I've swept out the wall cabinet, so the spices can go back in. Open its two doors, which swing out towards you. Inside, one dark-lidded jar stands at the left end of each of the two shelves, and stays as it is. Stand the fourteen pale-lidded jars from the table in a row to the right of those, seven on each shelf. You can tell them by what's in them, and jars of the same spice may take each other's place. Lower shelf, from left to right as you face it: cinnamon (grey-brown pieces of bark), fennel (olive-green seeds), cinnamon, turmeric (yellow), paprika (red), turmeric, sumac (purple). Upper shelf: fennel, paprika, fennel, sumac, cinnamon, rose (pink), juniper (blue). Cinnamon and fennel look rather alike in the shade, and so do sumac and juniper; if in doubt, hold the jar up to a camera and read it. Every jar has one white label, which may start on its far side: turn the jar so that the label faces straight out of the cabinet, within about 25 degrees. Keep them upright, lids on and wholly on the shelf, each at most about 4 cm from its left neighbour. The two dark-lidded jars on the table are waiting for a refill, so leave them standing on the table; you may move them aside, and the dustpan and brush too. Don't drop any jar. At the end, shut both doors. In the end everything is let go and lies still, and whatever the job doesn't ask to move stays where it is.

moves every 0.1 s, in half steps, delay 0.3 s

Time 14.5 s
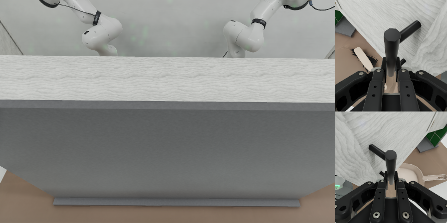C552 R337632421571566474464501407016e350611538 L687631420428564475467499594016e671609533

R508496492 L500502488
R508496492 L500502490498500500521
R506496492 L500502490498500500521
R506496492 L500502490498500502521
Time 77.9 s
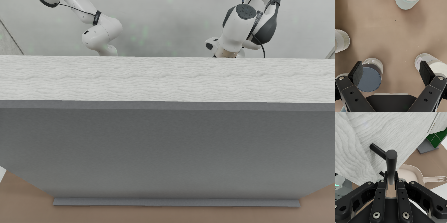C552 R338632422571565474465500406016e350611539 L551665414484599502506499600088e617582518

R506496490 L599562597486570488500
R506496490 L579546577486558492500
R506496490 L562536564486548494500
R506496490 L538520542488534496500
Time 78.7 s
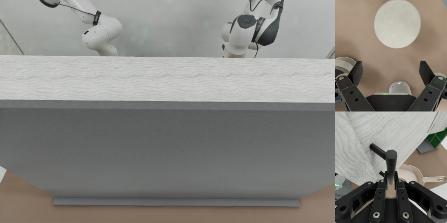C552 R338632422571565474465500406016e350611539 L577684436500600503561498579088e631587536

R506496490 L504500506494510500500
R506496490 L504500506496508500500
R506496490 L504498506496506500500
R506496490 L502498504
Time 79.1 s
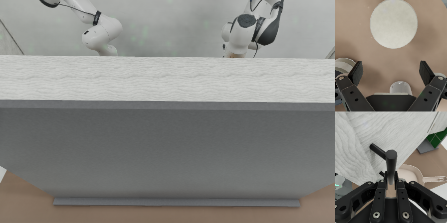C552 R338632422571565474465500406016e350611539 L577685436500600502564499577088e632587538

R506496490
R506496490
R506496490
R506496490
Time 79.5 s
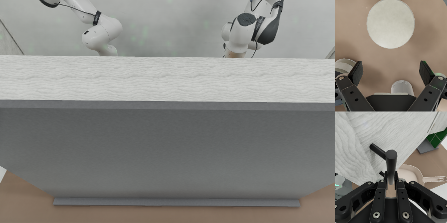C552 R338632422571565474465500406016e350611539 L578685437500600500566500575088e633588539

R506496490
R506496490 L496522502
R506496490 L492544504
R506496490 L486564510
R506496490 L482576514
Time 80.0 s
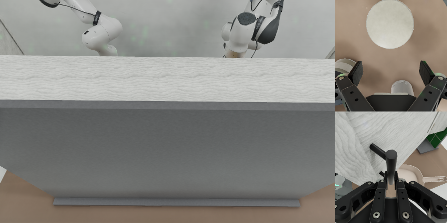C552 R338632422571565474466500406016e350611539 L578684437500600499566501575088e634589540

R506496490 L474568520
R506496490 L466556526504496496500
R506496490 L460540526504494496500
R506496490 L458530526504492498500
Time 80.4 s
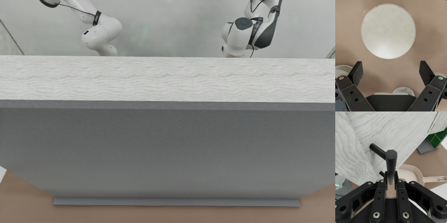C552 R338632422571565474466500406016e350611539 L576692439499600498567502574088e634588540

R506496490 L458526524504492498500
R506496490 L458524522506490500500
R506496490 L466520516506490500500
R506496490 L474516510506490500500
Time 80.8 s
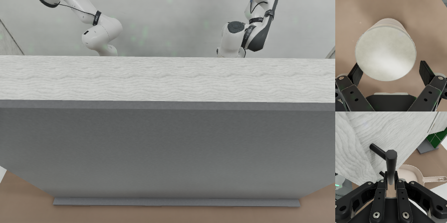C552 R338632422571565474466500406016e350611539 L572697443500600498569501573088e634588538

R506496490 L482514506506492502500
R506496490 L484512504506492502500
R506496490 L484510504506492502500
R506496490 L484510504506492502500
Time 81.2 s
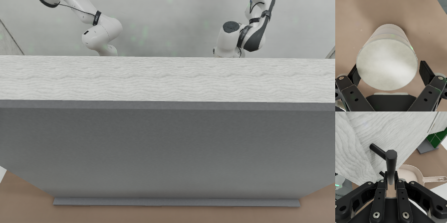C552 R338632422571565474466500406016e350611539 L570699445501600497568501573088e633588538

R506496490 L488508502506492500500
R506496490 L492506498504494500500
R506496490 L494502496
R506496490 L498498494
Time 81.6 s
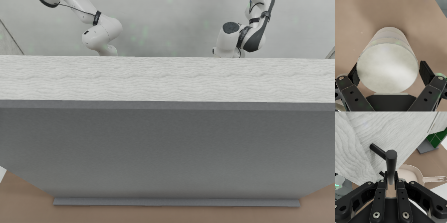C552 R338632422571565474466500406016e350611539 L569700446500600499567501574088e633587537

R506496490 L500496494
R506496490 L502494496
R506496490 L502496500
R506496490 L504498502
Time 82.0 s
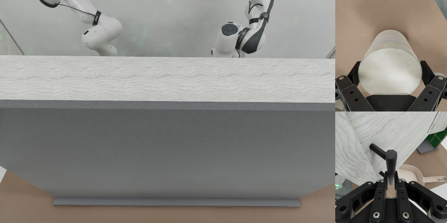C552 R338632422571565474466500406016e350611539 L567701446500600500565500576088e631586535

R506496490 L504498502
R506496490 L504498502
R506496490 L504498502
R506496490 L504498502
R506496490 L504500502
R506496490 L504498504
R506496490 L502498504
R506496490 L502498504
R506496490 L502498504
R506496490
R506496490
R506496490
R506496490 L502498500500500500460
R506496490 L502498500500500500460
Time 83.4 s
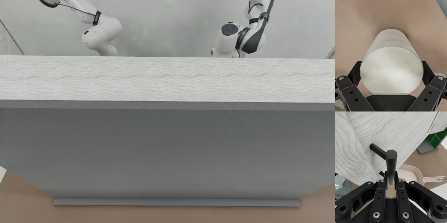C552 R338632422571565474466500406016e350611539 L568700446500600500565500576088e631586535

R506496490 L500498500500502500460
R506496490 L500500502500502500460
R506496490 L500498500498502500460
R506496490 L500498500498502500460
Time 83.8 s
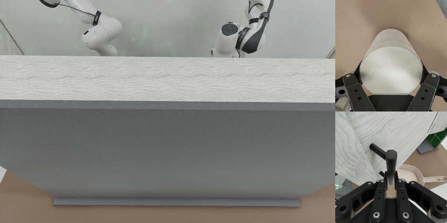C552 R338632422571565474466500406016e350611539 L568700446500600501565499576077e631586535

R506496490
R506496490
R506496490
R506496490
R506496490
R506496490
R506496490
R506496490
R506496490 L500474496
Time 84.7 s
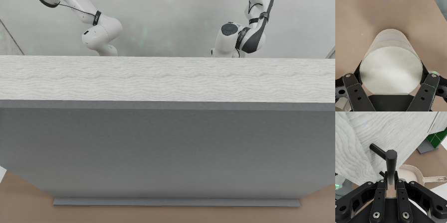C552 R338632422571565474466500406016e350611539 L568700446501600500565499576077e631586536

R506496490 L498450496500498500490
R506496490 L496438490500490500490
R506496490 L492432484500482500490
R506496490 L484450472500466500490
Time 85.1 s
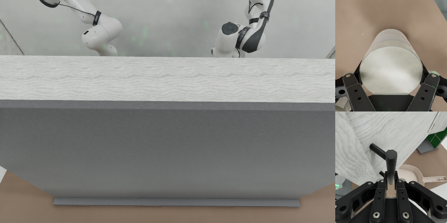C552 R338632422571565474466500406016e350611539 L568699446500600500566500575077e632587536

R506496490 L478470464502452500490
R506496490 L466488450504434500490
R506496490 L458500438508420498490
R506496490 L445506418508404498490
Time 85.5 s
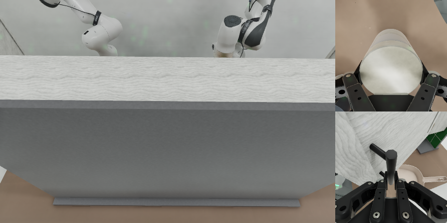C552 R338632422571565474466500406016e350611539 L567691444499600498559502580077e633588539

R506496490 L435512402510394498490
R506496490 L427516391508386500490
R506496490 L423520385508382500490
R506496490 L423522385508380502490
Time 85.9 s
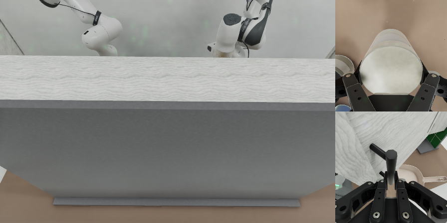C552 R338632422571565474466500406016e350611539 L564687437500600496524504597077e626586537

R506496490 L421522385508380504490
R506496490 L423522389508380504490
R506496490 L425524393506380504490
R506496490 L429528400506380504490
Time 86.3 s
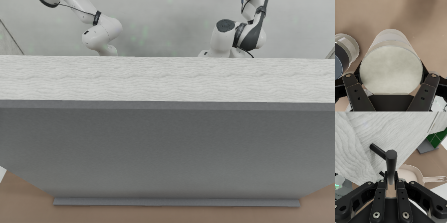C552 R338632422571565474466500406016e350611539 L557686424501600497466504594077e615582524

R506496490 L433532408506380504490
R506496490 L441538416506380502490
R506496490 L447542420506380502490
R506496490 L456546430506386500490
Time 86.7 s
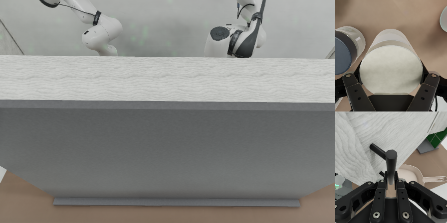C552 R338632422571565474466500406016e350611539 L549686411501600497418502557077e607581511

R506496490 L462548438506390498490
R506496490 L470550448506404498490
R506496490 L474550458504416498490
R506496490 L480548466504434498490
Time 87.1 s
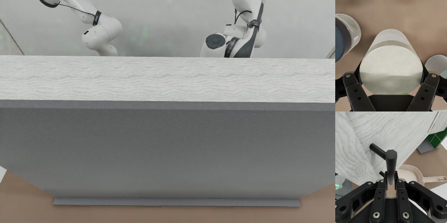C552 R338632422571565474466500406016e350611539 L542688402499600498400499494077e603583500

R506496490 L482544470504446498490
R506496490 L484538474502464498490
R506496490 L486536476502478498490
R506496490 L488534478502488498490
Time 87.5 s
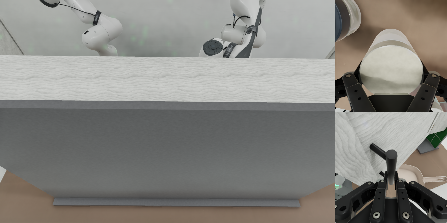C552 R338632422571565474466500406016e350611539 L541691399499600499408499462077e601584496

R506496490 L488534478502492498490
R506496490 L488534478502492498490
R506496490 L488534478502492498490
R506496490 L488532482502494498490
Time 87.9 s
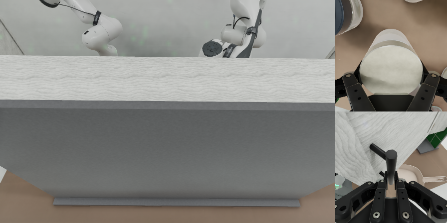C552 R338632422571565474466500406016e350611539 L540691399499600500412499453077e601584494

R506496490 L490528488
R506496490 L494522494
R506496490 L498510500
R506496490
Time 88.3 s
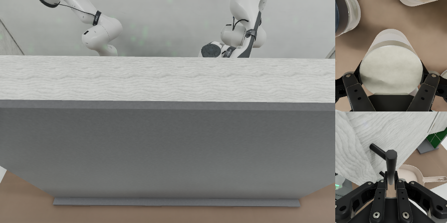C552 R338632422571565474466500406016e350611539 L540693397500600499413499450077e600585492

R506496490 L502494504
R506496490 L504492506
R506496490 L504492506
R506496490 L504494508
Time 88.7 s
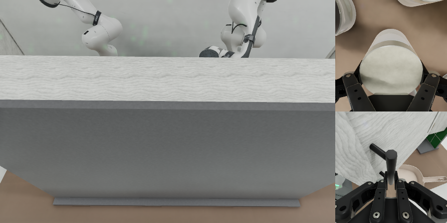C552 R338632422571565474466500406016e350611539 L538696396500600501413500450077e599586489

R506496490 L506494508
R506496490 L506494508
R506496490 L506496508
R506496490 L506498508
R506496490 L506500508
R506496490 L504502506
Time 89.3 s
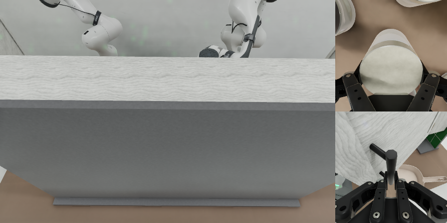C552 R338632422571565474466500406016e350611539 L538695395500600500413500450077e599586490

R506496490 L502502504
R506496490
R506496490
R506496490
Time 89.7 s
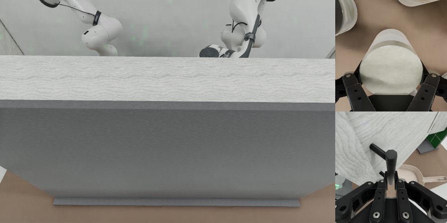C552 R338632422571565474466500406016e350611539 L539695396500600500413500450077e599586490

R506496490
R506496490 L500502500500492500490
R506496490 L500502500500484500490
R506496490 L500506500500468500490
R506496490 L500508500500456500490
R506496490 L500510498500444500490
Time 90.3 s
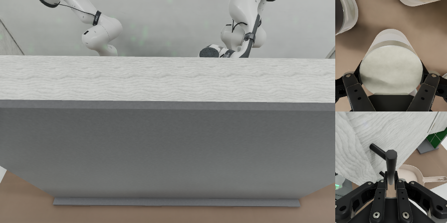C552 R338632422571565474466500406016e350611539 L539695396500600500414500448077e599586490

R506496490 L498512498500434500490
R506496490 L498514496500436500490
R506496490 L498516496500440500490
R506496490 L496516494500450500490
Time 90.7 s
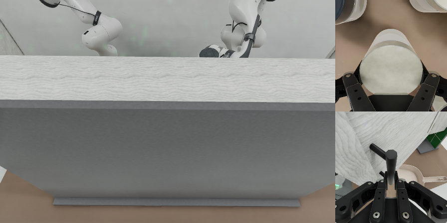C552 R338632422571565474466500406016e350611539 L539696397500600500432501426077e599586490

R506496490 L496514492498460500490
R506496490 L494516490498476502490
R506496490 L494520490498488502490
R506496490 L494522488
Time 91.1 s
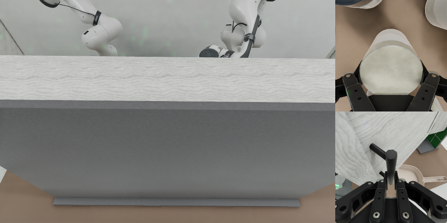C552 R338632422571565474466500406016e350611539 L540697398501600501454501411077e599586490

R506496490 L494524488
R506496490 L492520488
R506496490 L490518488
R506496490 L490516486
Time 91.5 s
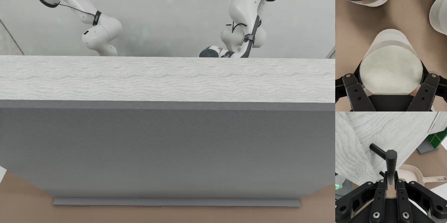C552 R338632422571565474466500406016e350611539 L540698398501600501461501408077e599586490

R506496490 L490514486
R506496490 L492514488
R506496490 L494512490
R506496490 L496506492
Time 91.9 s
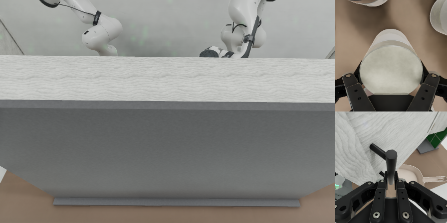C552 R338632422571565474466500406016e350611539 L540699398501600500461500408077e599586490

R506496490 L496502496
R506496490 L498502496
R506496490
R506496490
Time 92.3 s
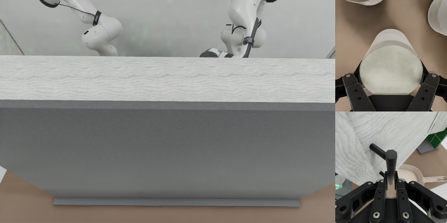C552 R338632422571565474466500406016e350611539 L539700397500600500461500408077e599586489

R506496490
R506496490
R506496490
R506496490 L502502504
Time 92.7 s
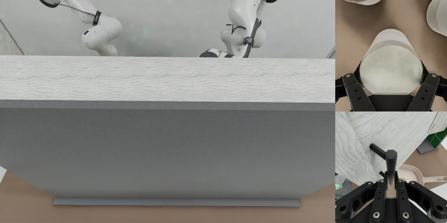C552 R338632422571565474466500406016e350611539 L539700396500600500461500408077e599586489

R506496490 L502502504
R506496490 L502502504
R506496490 L502502504
R506496490 L502502504
R506496490 L502502504
R506496490 L502502504
R506496490 L502502504
R506496490 L502502504
R506496490 L502502504
R506496490 L502502504
R506496490 L502502504502500498514
R506496490 L502502504502500498511
R506496490 L502502504502500498511
R506496490 L500500502500500500508
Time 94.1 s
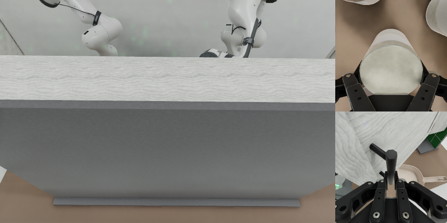C552 R338632422571565474466500406016e350611539 L539700396500600500461500408077e599586488

R506496490 L496496496
R506496490 L496492494
R506496490 L496492494
R506496490 L496492494
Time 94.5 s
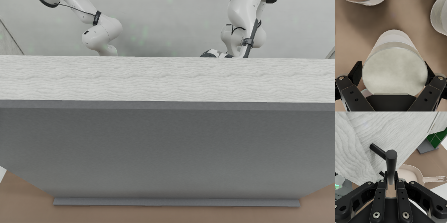C552 R338632422571565474466500406016e350611539 L539701397501600502461502408088e598587488

R506496490 L496494496
R506496490 L498494496
R506496490
R506496490
R506496490
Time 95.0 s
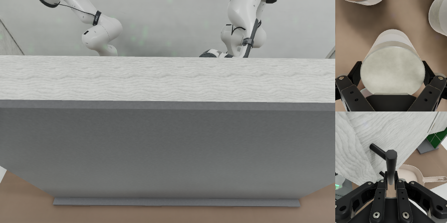C552 R338632422571565474466500406016e350611539 L539701396501600501461501408088e598587488

R506496490 L502482502
R506496490 L502466504
R506496490 L502452504
R506496490 L504442506
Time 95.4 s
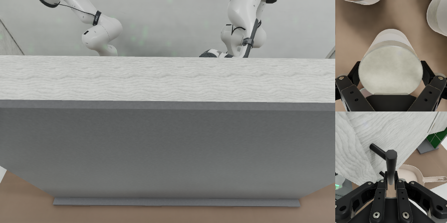C552 R338632422571565474466500406016e350611539 L539700396500600500461500408088e599587488

R506496490 L506424512
R506496490 L506408512504502496500
R506496490 L506416516502506492500
R506496490 L504428518500512488500
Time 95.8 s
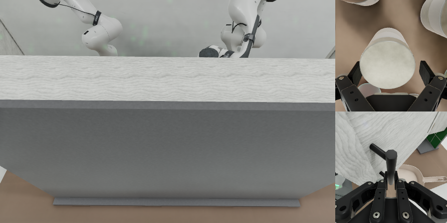C552 R338632422571565474466500406016e350611539 L538695395500600498461498408088e599586490

R506496490 L506462524494522476500
R506496490 L508490528490532468500
R506496490 L506510534484538460500
R506496490 L508520538480542456500
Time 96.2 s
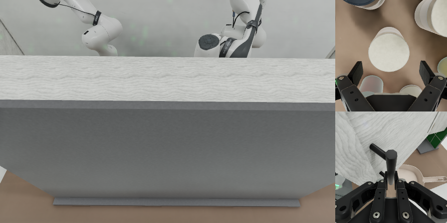C552 R338632422571565474466500406016e350611539 L539682395504600496458498409088e600584494

R506496490 L510522542474544456500
R506496490 L514520542470546458500
R506496490 L514516540468546462500
R506496490 L516514538466544466500
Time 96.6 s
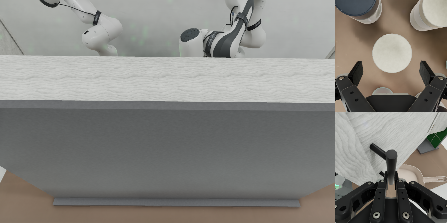C552 R338632422571565474466500406016e350611539 L538683398522596483441499419088e599584497

R506496490 L514510536464544470500
R506496490 L514510536464542472500
R506496490 L510508536462542474500
R506496490 L508506536462542476500
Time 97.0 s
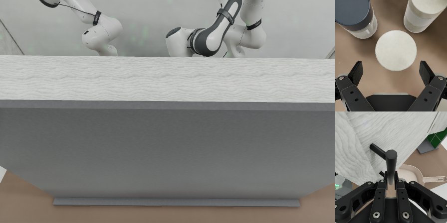C552 R338632422571565474466500406016e350611539 L538685402534585460423500436088e599583502

R506496490 L504502536462542480500
R506496490 L500498534462542482500
R506496490 L500494530466536486500
R506496490 L500490528470530488500
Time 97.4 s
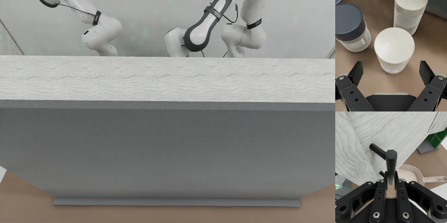C552 R338632422571565474466500406016e350611539 L536687405532569436411500455088e600582508

R506496490 L504490518482518492500
R506496490 L508490510490510496500
R506496490 L512490504496504498500
R506496490 L512490500
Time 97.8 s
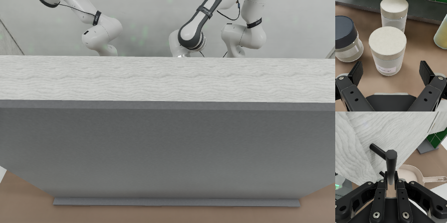C552 R338632422571565474466500406016e350611539 L534687410522553418404500474088e601582512

R506496490 L512492500
R506496490 L512492500
R506496490 L512494500
R506496490 L512496500
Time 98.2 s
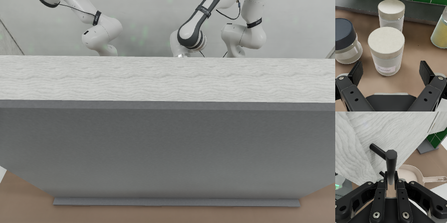C552 R338632422571565474466500406016e350611539 L533687410521552418403500475088e601582514

R506496490 L508496498
R506496490 L506498498
R506496490
R506496490
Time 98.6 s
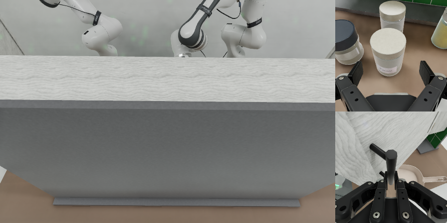C552 R338632422571565474466500406016e350611539 L535686411521552417403500475088e602582515

R506496490
R506496490
R506496490
R506496490
R506496490
R506496490
R506496490
R506496490
R506496490
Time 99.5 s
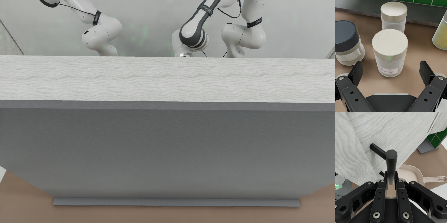C552 R338632422571565474466500406016e350611539 L535686410521552417403500475088e602582516

R506496490
R506496490
R506496490
R506496490
R506496490 L506514480
R506496490 L512524462
R506496490 L518538444
R506496490 L518550436
R506496490 L510554434
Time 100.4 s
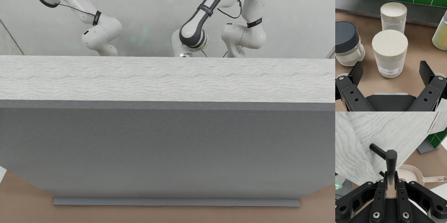C552 R338632422571565474466500406016e350611539 L536686410521551417403500476088e602582515

R506496490 L502554436
R506496490 L496550444
R506496490 L494544450500498506500
R506496490 L496538458500498506500
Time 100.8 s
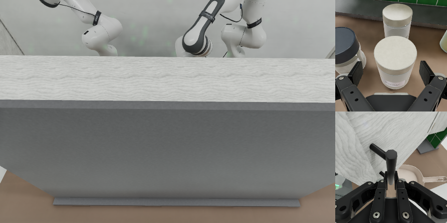C552 R338632422571565474466500406016e350611539 L540690401522551417403503476088e601582509

R506496490 L498532462498498506500
R506496490 L496524474498498506500
R506496490 L494516484498498506500
R506496490 L490512492498498506500
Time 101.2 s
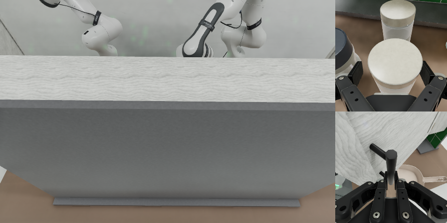C552 R338632422571565474466500406016e350611539 L542695394522552417403503476088e598583501

R506496490 L488508494498498506500
R506496490 L490506494498498506500
R506496490 L490506496498498506500
R506496490 L490508496
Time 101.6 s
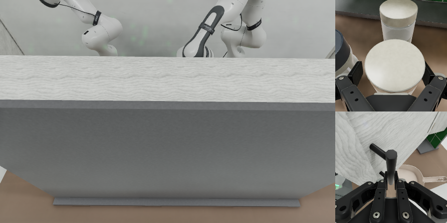C552 R338632422571565474466500406016e350611539 L542697392522552417403503476088e598584499

R506496490 L492508498
R506496490 L494506498
R506496490
R506496490
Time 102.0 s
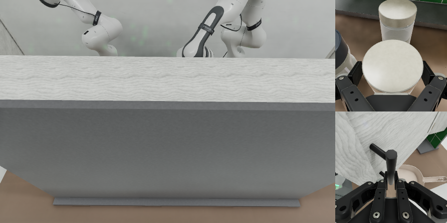C552 R338632422571565474466500406016e350611539 L542698391521552417403501476088e597584498

R506496490 L500496502
R506496490 L502494502
R506496490 L502496502
R506496490 L502496502
